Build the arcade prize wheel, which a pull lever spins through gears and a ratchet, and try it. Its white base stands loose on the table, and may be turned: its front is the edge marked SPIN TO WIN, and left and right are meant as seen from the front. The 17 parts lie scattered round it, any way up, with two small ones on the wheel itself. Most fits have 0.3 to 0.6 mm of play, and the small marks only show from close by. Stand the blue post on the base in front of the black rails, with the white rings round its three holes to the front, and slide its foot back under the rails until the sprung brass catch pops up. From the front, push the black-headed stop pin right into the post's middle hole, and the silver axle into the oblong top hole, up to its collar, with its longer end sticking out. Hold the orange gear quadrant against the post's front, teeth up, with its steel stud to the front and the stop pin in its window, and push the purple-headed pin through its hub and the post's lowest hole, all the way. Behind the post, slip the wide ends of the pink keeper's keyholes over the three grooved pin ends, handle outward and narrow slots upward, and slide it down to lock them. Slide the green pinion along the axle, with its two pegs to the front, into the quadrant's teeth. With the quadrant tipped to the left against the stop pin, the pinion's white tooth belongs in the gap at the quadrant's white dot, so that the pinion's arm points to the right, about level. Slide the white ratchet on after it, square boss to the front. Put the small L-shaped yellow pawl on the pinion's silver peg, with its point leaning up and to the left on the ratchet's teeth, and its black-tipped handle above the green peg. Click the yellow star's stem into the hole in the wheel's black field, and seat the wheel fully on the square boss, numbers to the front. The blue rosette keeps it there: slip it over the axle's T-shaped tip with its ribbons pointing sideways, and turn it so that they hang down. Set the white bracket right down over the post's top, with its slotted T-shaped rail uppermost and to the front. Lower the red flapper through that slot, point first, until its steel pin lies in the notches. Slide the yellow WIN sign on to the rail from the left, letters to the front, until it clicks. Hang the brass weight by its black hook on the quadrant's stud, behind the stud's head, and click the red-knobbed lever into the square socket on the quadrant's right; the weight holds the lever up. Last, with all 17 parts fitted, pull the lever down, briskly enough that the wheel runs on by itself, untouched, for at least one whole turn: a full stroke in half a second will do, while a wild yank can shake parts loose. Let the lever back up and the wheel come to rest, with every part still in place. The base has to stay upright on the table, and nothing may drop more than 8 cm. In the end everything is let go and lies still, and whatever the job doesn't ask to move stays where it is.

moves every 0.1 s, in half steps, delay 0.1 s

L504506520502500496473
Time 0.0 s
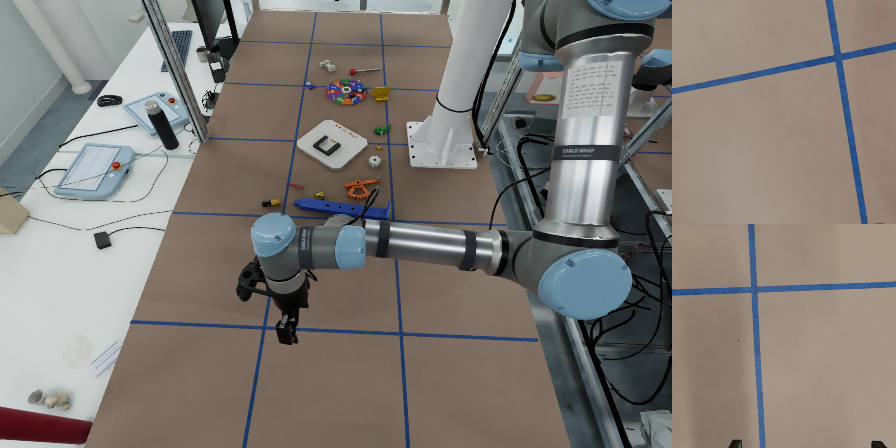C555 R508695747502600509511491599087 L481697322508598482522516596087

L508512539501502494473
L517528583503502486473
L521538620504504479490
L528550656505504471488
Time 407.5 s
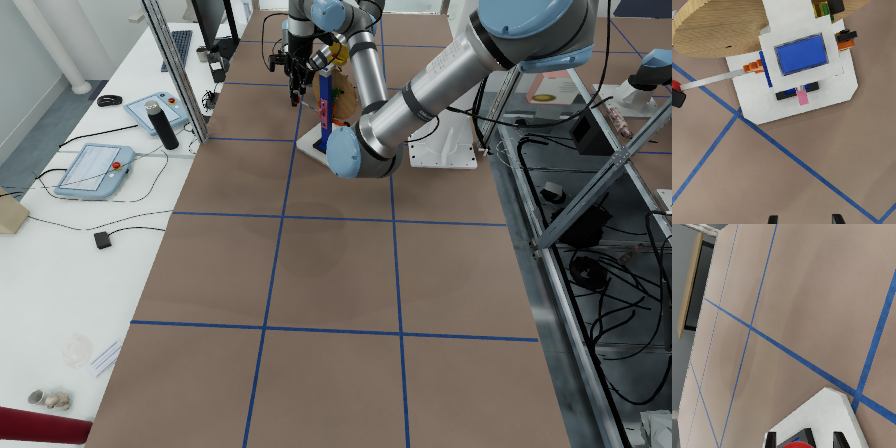C555 R463714556505554416477583551043 L472668510489599493559501419039

hold
hold
hold
hold
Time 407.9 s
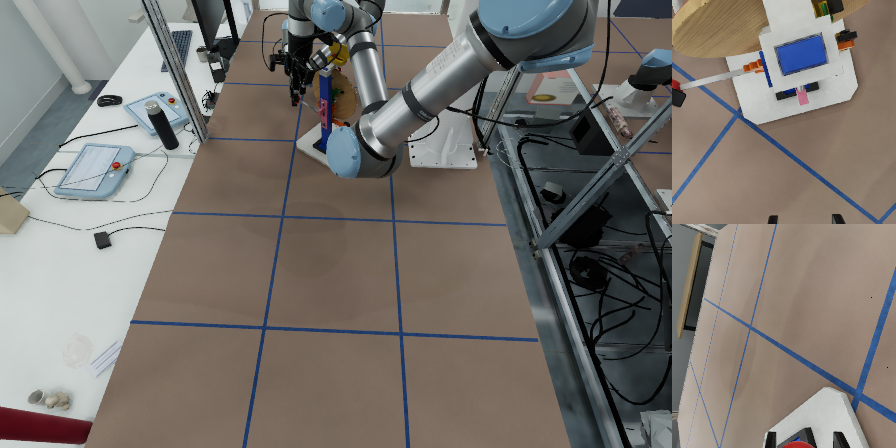C555 R463714556505554416477583552043 L472668510489599493559501419039

hold
R502480498
R503458494
R509432489
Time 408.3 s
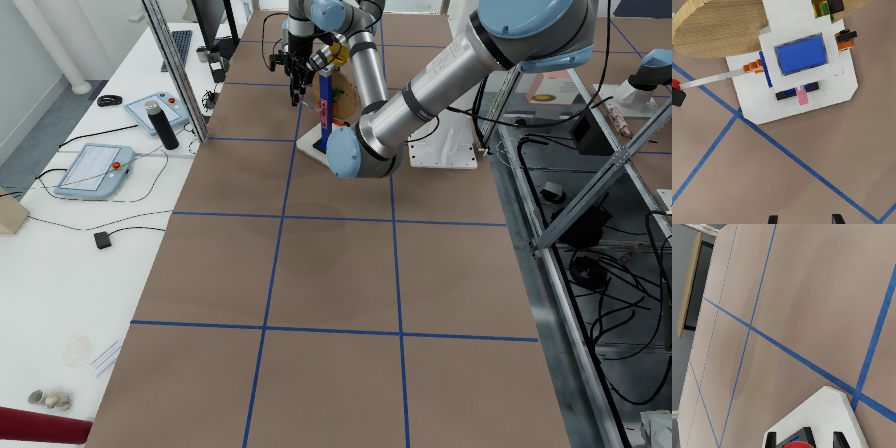C555 R463714556505554416477583551043 L472668510489599493559501419039

R515418488
R522408484
R528402479
R534406476
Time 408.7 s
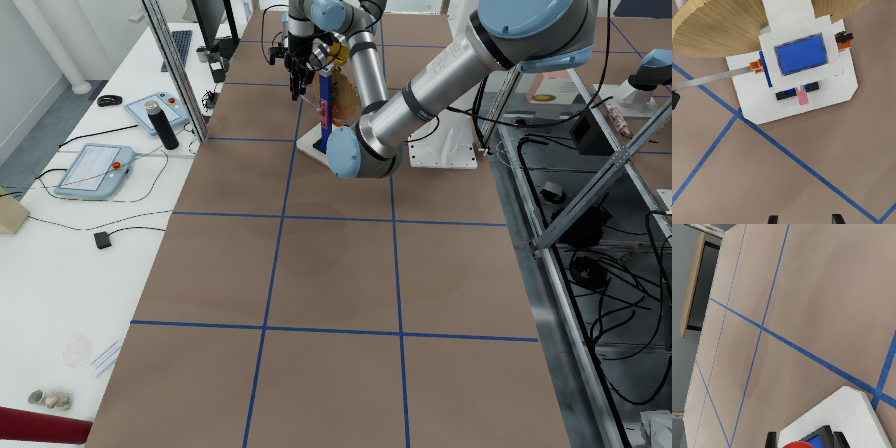C555 R464705554505554416477583551043 L472668510489599493559501419039

R536412476
R534426476
R532438479
R528450481
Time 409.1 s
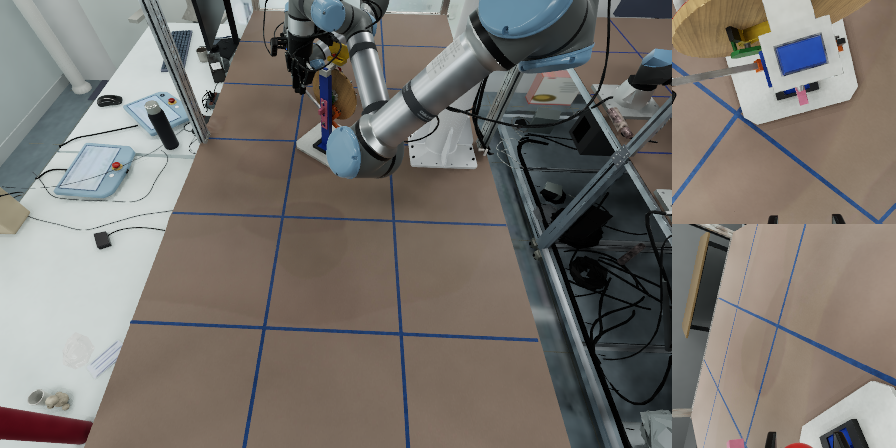C555 R468695551505554416477583551043 L472668510489599493559501419039

R524460483
R517472488
R511484491
R507480511
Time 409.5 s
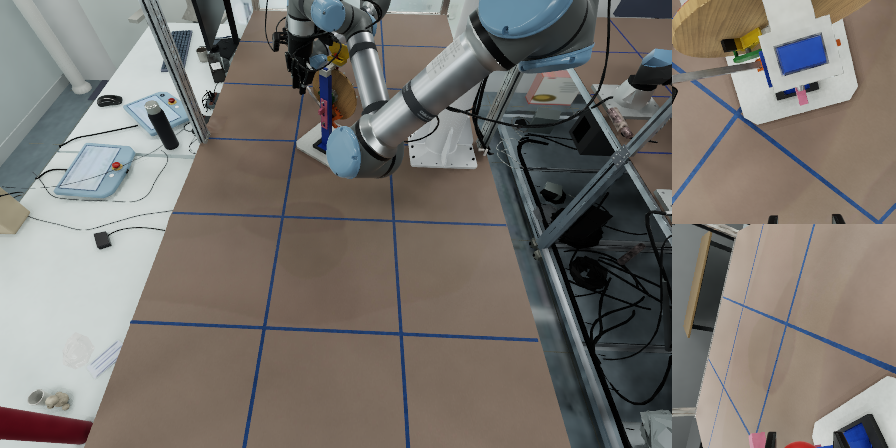C555 R471689549505554416477583551043 L472668510489599493559501419039

R503474532
R500462558
R496450579
R497444589500502500521
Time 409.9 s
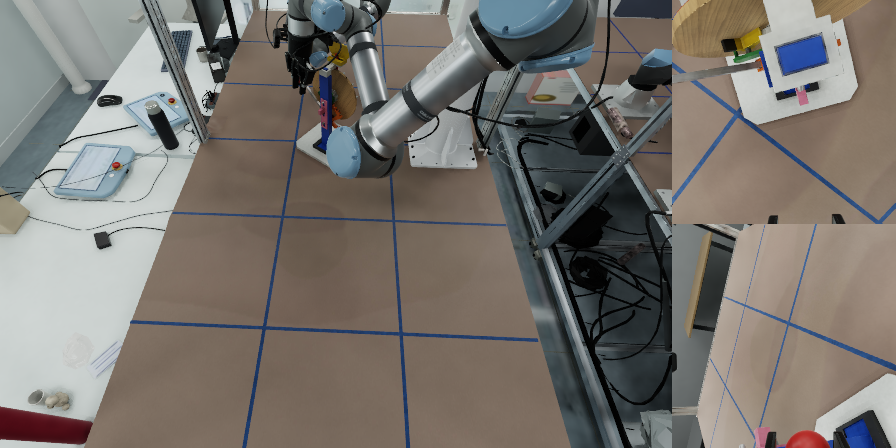C555 R471686552505554416477583551043 L472668510489599493559501419039

R497442591500502500521
R498450579500502500521
R499460564500500500521
R498472542500500500511
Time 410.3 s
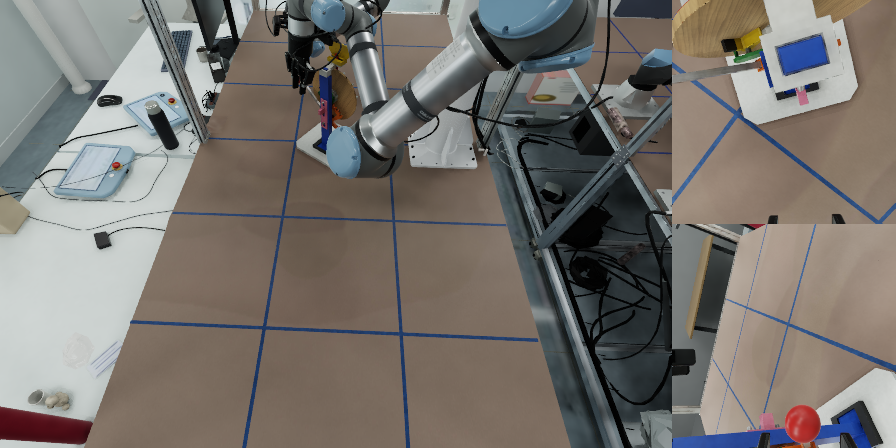C555 R471680562505554416477583552058 L472668510489599493559501419039

R499482526
R499490514
R501494508
R500498504
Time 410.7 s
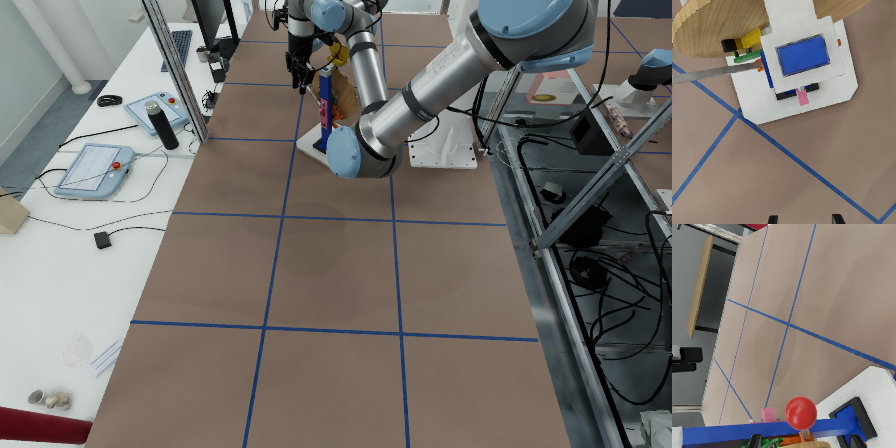C555 R471677566505554416477583552063 L472668510489599493559501419039

hold
hold
hold
hold
